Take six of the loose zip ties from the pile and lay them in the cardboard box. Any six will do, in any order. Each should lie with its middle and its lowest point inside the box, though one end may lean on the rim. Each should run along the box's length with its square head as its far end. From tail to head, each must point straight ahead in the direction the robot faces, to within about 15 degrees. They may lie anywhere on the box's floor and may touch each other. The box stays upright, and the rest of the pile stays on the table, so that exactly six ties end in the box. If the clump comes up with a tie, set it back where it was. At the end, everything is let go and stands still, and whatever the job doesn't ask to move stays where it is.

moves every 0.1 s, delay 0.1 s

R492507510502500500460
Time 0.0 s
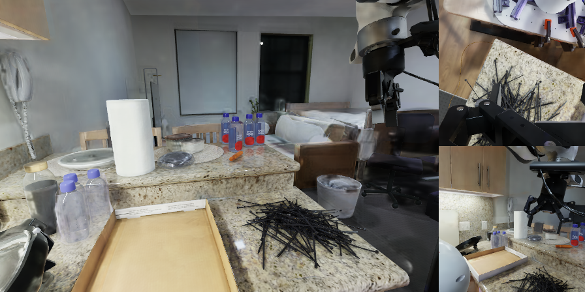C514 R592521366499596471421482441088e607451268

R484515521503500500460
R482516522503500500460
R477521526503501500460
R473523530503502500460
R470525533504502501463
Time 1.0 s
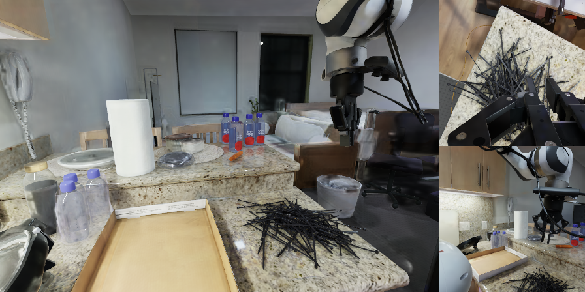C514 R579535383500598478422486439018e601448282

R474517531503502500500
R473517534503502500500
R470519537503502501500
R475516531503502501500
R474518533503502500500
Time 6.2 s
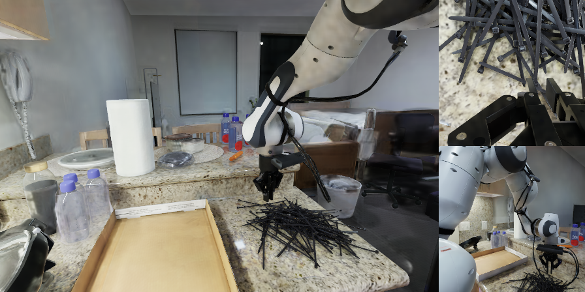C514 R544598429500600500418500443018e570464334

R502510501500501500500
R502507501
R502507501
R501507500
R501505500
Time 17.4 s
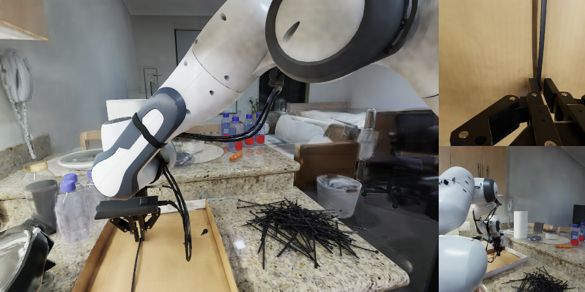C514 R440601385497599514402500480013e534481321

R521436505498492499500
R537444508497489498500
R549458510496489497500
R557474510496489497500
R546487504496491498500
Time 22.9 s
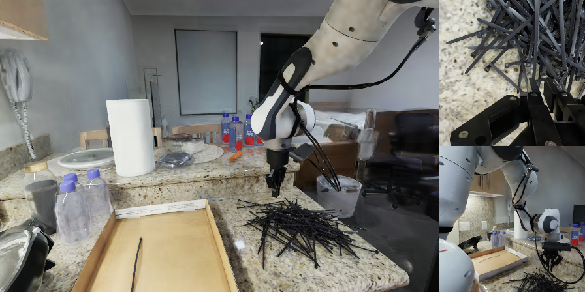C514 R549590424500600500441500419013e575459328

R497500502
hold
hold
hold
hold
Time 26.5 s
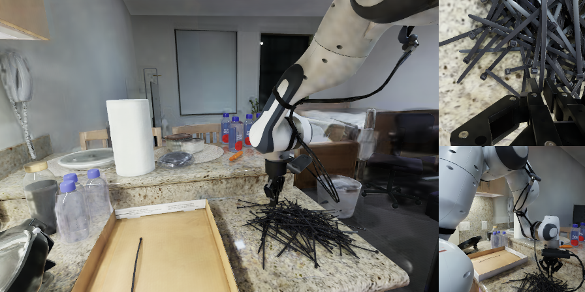C514 R549600425500600500439500421013e573463333

hold
hold
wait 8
R500499499500500500487
R500499500500500500487
R500500500500500500489
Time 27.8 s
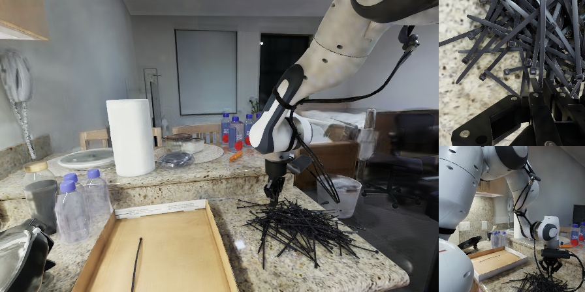C514 R549600425500600500439500421003e573463333

hold
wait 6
R501496500
R501492500
R501484500
R501478500
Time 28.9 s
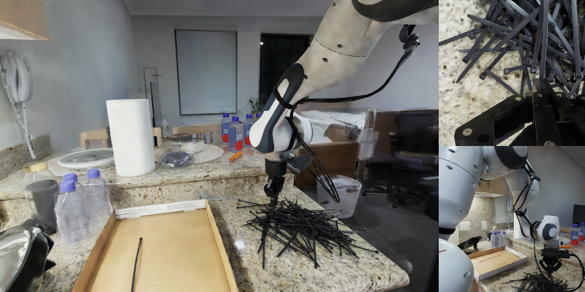C514 R548599425500600501439500421004e573462332

R501469498499492500496
R502462497498483499496
R503459497498475499496
R504458497498472498496
R504463499499470498496
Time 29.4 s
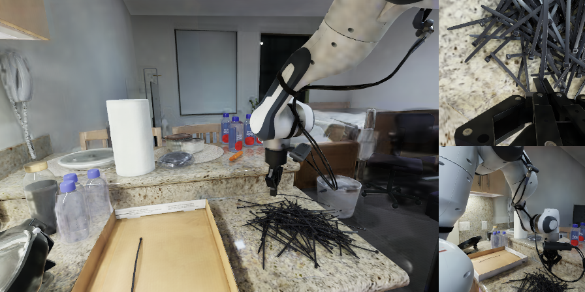C514 R548587425499600501453500412004e576458327

R504467500499470498496
R504479501498477498496
R505488501498486498496
R504495502498492498496
R504498502498495498496
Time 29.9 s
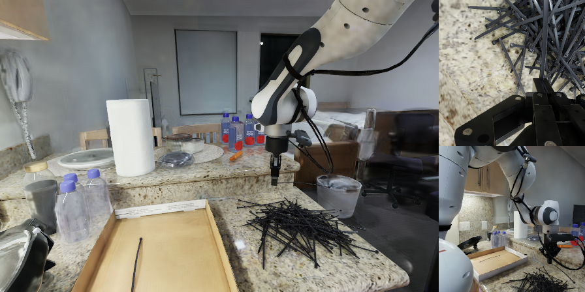C514 R548579424499600501474501403004e578455323

R504499503498496499496
R504499503498496499496
R503498504499497499496
R502499504
R500501503
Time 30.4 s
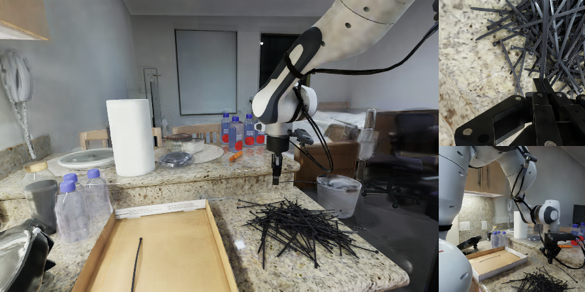C514 R549578424500600500478500402004e579455323

R499502502
R499503501
R499502501
hold
hold
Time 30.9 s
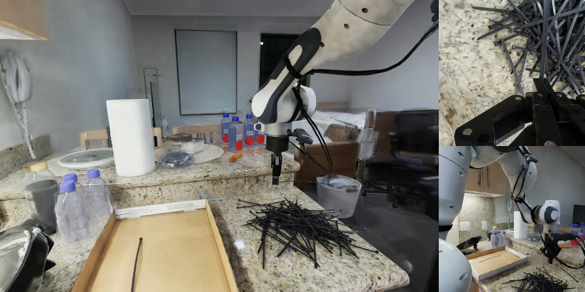C514 R549579425500600500478500402004e579456323

hold
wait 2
R490500491500493500496
R481500482500485500496
R471500472500480500496
R466500464500479500496
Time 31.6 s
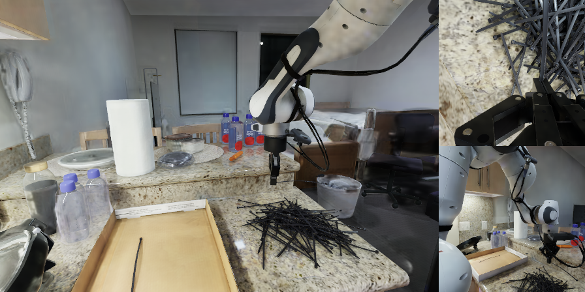C514 R544579423500600499489499401004e578456323

R469499462501481500496
R470497460501481501496
R471496460502481501496
R473496462502482501496
R472496462502481501496
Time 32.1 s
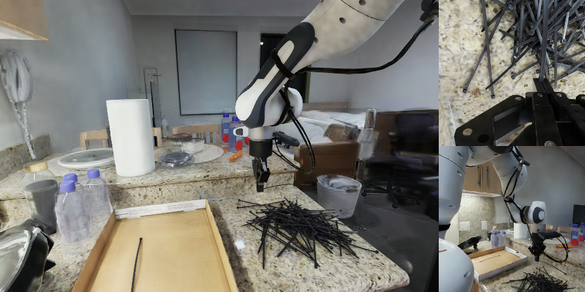C514 R530580411501600498513497401004e576454319

R471497462502481502496
R473498464503482502496
R472498464503482502496
R471498463503481502496
R473498465502482502496
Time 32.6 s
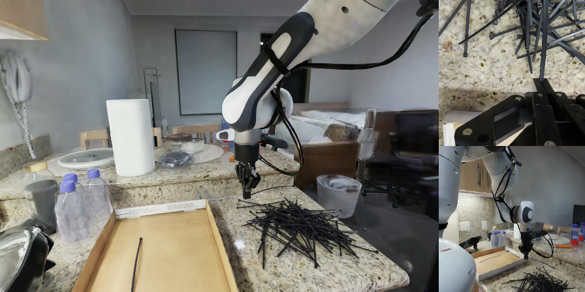C514 R518579399501600498536497407004e575453315

R472498464502482502496
R471498464502481501496
R472498466502482502496
R471498465503482502496
R471498465502481502496
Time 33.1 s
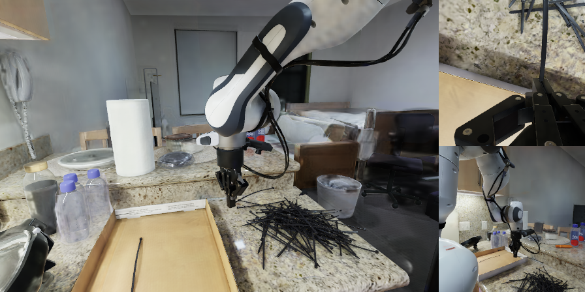C514 R505579387501600497556497417003e573453312

R473498466502482502496
R473498466502482502496
R472498466502481502496
R473498468502482502496
R471498468502482502496
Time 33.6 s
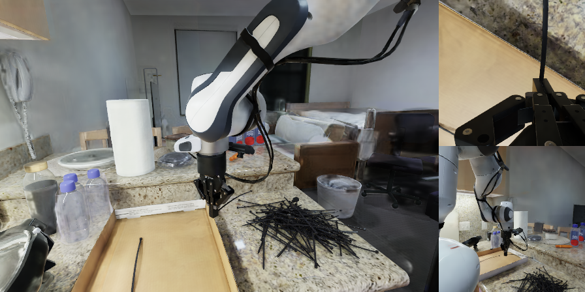C514 R493579375501600497574497433003e571452309

R469498468502481502496
R469499470502482502496
R467499470502482502496
R465500470502481502496
R465501472501482502496
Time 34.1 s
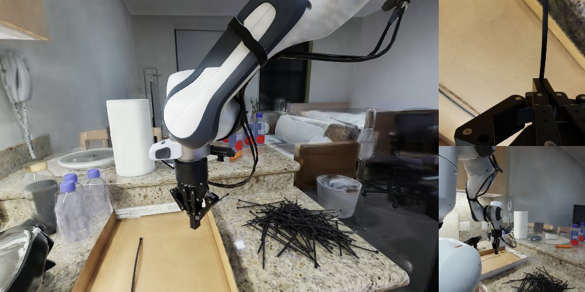C514 R482578362501600499587498451003e569453308

R463504472501482501496
R463506472500481501496
R464508473500482501496
R466516473500482501496
R467523474500481501496
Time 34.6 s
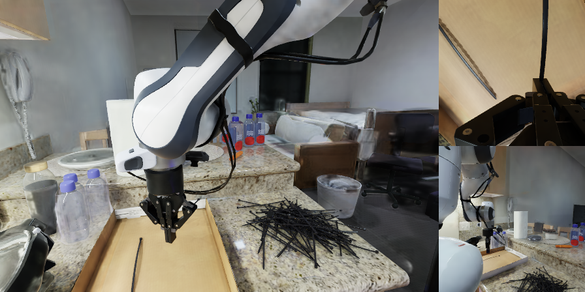C514 R469579351501600500596499473003e564455308

R470526477500482501496
R474534483499481501496
R480536489499482502496
R484536493499483502496
R488528496500488502496
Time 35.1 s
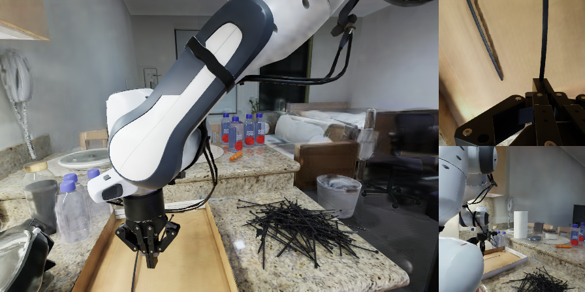C514 R462590344502600499600498496003e557459312

R490523497500488502496
R491519498500488502496
R492516498500488502496
R493515498500489502496
R494514498500490502496
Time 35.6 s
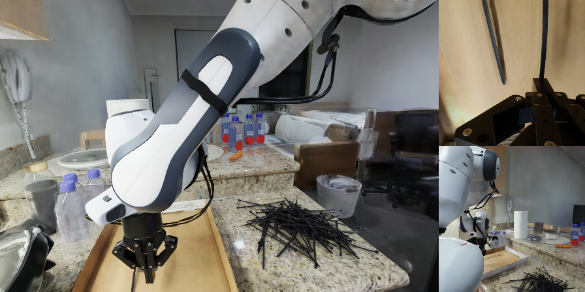C514 R461597344502600499600498510003e553462316

R494510498500493502496
R495509499500496502496
R495509499501497503496
R495511499501498503496
R496510499
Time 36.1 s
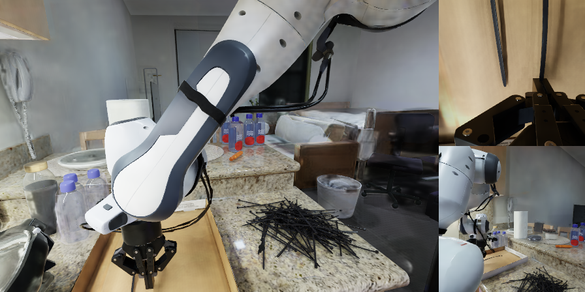C514 R460600344502600499599498516003e551464317

R497508498
R498505499
R498503499
R498502500
R498502500
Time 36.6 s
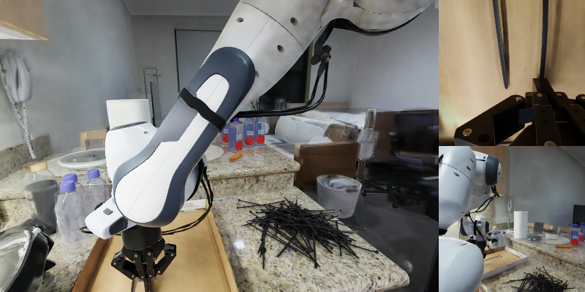C514 R460602344501600499599499516003e551465318

R499502499
R501502499
R502501499
R502501499
R502500500
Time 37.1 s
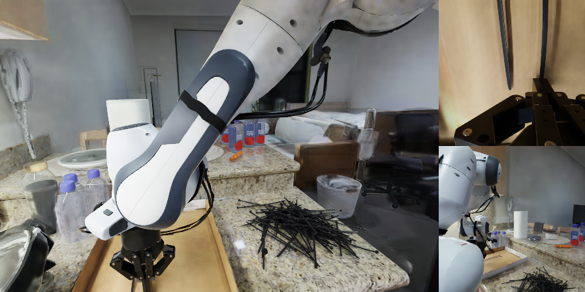C514 R459603344500600499599500516003e550465318

hold
hold
R501498500
R501498500
R501498500
R501498500
R501498500
R501498500
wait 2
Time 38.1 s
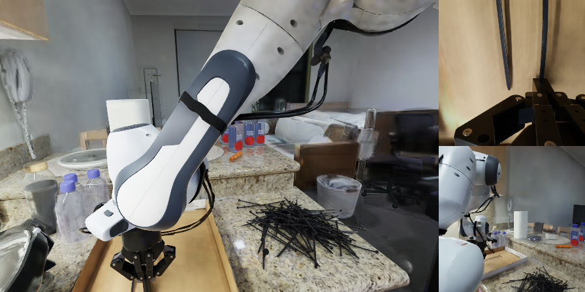C514 R460602344500600500599500516003e550465318

hold
R501500500500500499515
R500500500499500499515
R500500500499500499514
R500500500499500499505
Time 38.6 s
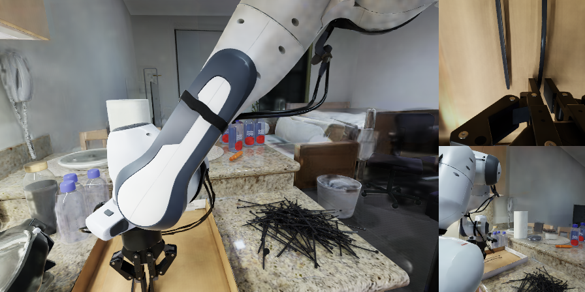C514 R460602344500600500599500516019e551465318

hold
hold
hold
hold
hold
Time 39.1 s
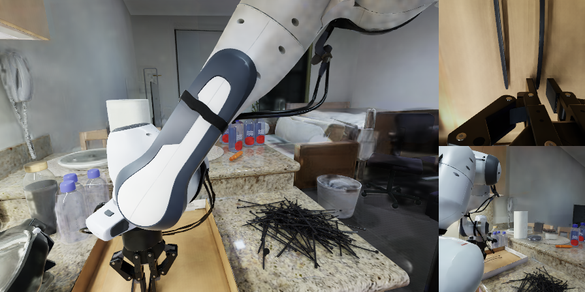C514 R460602344501600500599499516018e551465318

R498500500
R498500500
R498492499
R499484499
R501469500500509501500
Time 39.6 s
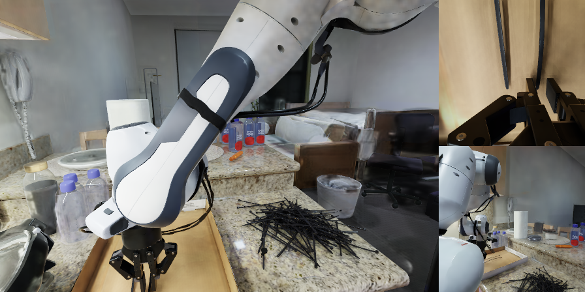C514 R460601344501600499599499516018e552464317

R503457501500517501500
R512451507501524500500
R520450512501528500500
R530462520501529500500
R538474525501529500500
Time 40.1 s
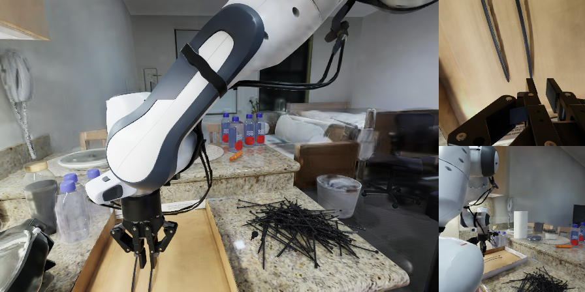C514 R462585348500600498600500492018e558459313

R536488521501523500500
R539497521501523500500
R540501521501524500500
R533502517501521500500
R534501520502522500500
